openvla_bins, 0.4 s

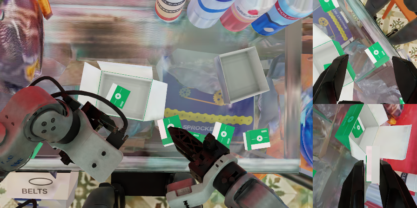R 31 49 583, -66 -53 54, -20 -57 -80, 13. L -92 67 585, 33 34 88, -64 76 -5, 55. Camera 699, 5 -1 -100

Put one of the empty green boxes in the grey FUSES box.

157 104 131 115 138 184 0 128 128 128 128 128 128 174
